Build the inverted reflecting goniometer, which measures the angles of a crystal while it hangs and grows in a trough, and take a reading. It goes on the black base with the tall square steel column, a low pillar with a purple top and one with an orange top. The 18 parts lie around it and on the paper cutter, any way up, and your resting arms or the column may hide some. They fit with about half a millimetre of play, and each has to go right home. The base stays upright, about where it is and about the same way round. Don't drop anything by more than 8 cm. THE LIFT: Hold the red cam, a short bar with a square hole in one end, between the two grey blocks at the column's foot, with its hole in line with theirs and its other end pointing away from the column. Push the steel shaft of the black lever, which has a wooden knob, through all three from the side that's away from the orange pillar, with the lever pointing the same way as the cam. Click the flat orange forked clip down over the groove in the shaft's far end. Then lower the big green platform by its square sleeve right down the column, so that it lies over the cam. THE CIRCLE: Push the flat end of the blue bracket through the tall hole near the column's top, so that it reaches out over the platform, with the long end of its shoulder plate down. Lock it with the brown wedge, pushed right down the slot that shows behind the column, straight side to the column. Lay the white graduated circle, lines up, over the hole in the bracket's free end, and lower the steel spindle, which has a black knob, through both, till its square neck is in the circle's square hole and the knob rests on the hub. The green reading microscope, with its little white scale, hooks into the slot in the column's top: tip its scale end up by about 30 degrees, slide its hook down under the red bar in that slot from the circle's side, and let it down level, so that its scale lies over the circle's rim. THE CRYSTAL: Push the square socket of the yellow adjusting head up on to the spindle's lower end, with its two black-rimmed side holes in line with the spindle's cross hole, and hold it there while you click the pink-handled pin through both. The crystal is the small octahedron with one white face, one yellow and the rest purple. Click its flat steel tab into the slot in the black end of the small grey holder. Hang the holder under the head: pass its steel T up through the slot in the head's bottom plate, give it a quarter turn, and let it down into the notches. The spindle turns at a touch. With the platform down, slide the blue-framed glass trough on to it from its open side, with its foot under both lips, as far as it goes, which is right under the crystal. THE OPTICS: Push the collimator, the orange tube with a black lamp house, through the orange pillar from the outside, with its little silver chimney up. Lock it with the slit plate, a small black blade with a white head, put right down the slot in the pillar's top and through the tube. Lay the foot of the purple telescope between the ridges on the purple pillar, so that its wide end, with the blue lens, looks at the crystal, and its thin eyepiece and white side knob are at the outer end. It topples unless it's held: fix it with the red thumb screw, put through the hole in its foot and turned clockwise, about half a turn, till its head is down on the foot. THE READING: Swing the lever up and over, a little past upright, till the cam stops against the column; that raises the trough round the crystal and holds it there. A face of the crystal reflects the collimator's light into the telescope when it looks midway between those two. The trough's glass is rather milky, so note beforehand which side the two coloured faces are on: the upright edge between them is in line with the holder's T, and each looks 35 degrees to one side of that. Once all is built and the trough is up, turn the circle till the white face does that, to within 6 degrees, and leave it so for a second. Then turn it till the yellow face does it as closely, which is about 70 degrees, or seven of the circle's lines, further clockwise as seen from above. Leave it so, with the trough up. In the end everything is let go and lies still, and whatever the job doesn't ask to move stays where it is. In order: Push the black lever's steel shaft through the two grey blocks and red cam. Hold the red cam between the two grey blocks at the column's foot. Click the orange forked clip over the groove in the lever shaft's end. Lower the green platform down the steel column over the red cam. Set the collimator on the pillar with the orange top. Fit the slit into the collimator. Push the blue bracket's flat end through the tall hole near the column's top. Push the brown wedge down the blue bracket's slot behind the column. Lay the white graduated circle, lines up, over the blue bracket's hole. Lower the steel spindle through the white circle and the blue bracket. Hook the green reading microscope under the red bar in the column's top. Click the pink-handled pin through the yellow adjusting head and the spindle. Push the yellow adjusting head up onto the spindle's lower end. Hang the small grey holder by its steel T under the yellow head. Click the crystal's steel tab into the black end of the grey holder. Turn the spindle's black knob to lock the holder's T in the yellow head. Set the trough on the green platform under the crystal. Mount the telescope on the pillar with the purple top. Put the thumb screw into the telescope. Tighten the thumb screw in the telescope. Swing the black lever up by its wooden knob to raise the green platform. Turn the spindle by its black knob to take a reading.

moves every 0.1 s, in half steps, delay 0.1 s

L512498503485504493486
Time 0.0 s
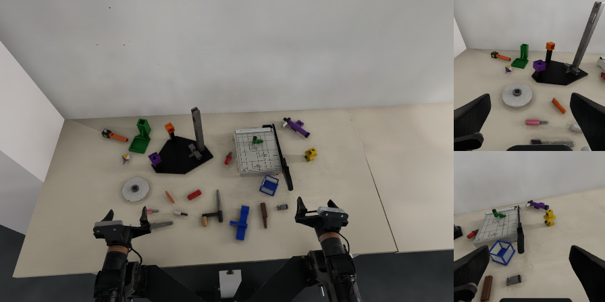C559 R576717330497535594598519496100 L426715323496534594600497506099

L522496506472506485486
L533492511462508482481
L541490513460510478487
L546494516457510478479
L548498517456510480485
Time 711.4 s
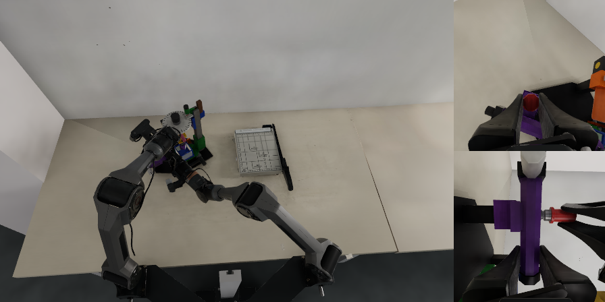C559 R445735389429499571502400500022 L431723388454581536559498581018

L497516501
L497520501
L497522501
L499520502
L498522499
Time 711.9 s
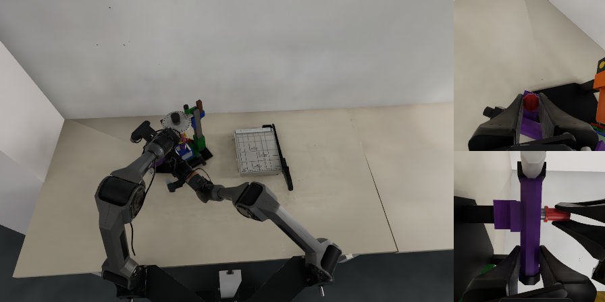C559 R445735389429499571502400500022 L430726388453581535558498581018

L498522499
L498520499
L497514501
L497510501
L498508499
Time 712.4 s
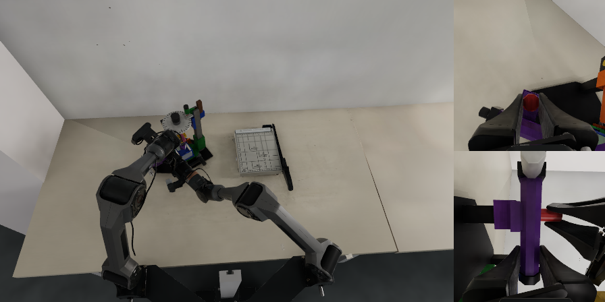C559 R445735389429499571502400500022 L430728388453581536558498581018

L498508499
L498506499
L497506501
L498506499
L498506499
L497506501
L498506499
L498506499
L498506499
L497506501
L497512501
L500516500
L498520499
L498520499
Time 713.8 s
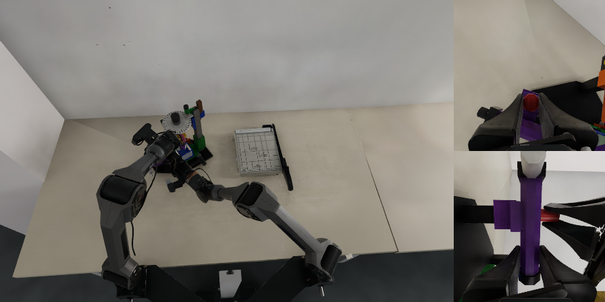C559 R445735389429499571502400500022 L431729388453581536558498581018

L498524499
L498530499
L498528499
L498528499
L498528499
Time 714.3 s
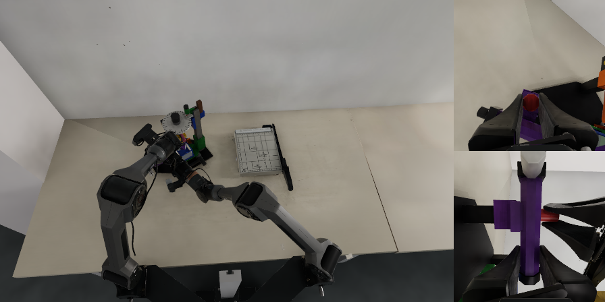C559 R445735389429499571502400500022 L431729388452580537558497581018

L498528499
L498528499
L498528499
L498528499
L498528499
L498528499
L498528499
L498528499
L498528499
L498528499
L499520497
L500512496
L501514494
L502518492
L501518491
L498518492
L497520493
L496520495
L499520497
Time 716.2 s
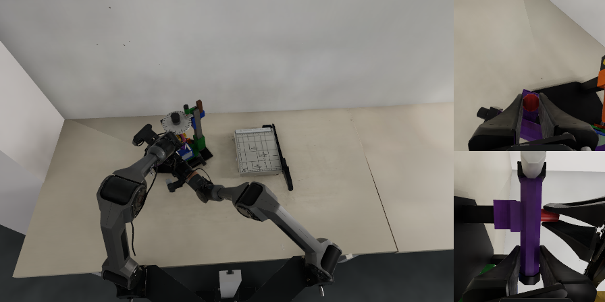C559 R445735389429499571502400500022 L431729388453580537559497581018

L503522499
L504522498
L505524496
L503524495
L501526494
L499526495
L499526497
L500528496
L502526497
L502526497
L500526496
L502526497
L502526497
L500526496
L502526497
L502526497
L500526496
L502526497
L502526497
L500526496
L500528496497510498504
L498530496496522500500
L500530496496534500500
L503532495494538499500
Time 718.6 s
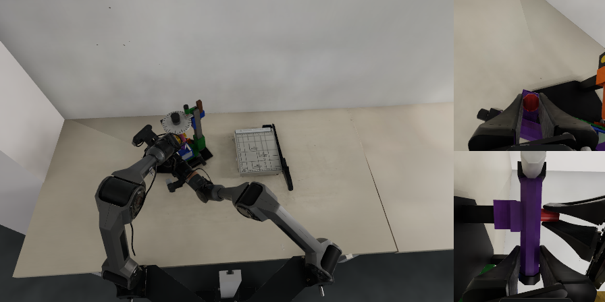C559 R445735389429499571502400500022 L431729388454579541563497577018

L505530499495538497500
L508532502495538497500
L507532504495540497500
L504532505497542498500
L502532504497542498500
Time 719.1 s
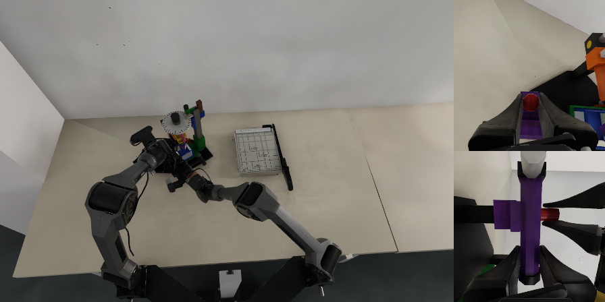C559 R445735389429499571502400500022 L431729388467579551582498557018

L501534503497542498500
L502534501497542498500
L503534499496542500500
L504534500496542500500
L507534500494540499500
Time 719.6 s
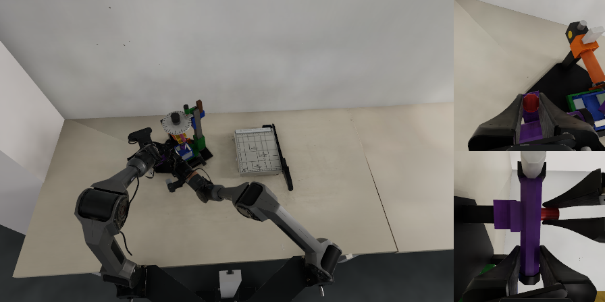C559 R445735389429499571502400500022 L431729388479579558594498535018

L505534499495528497500
L505534496495514497500
L505534496493506496500
L506536494493502496500
L506534494493502496500
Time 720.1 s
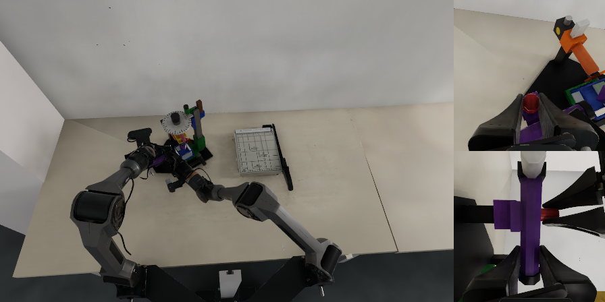C559 R445735389429499571502400500022 L431729389487579560598500521018

L504534493494502494500
L504534493494500494500
L504536493493500496500
L504536493493500496500
L504536493493502496500
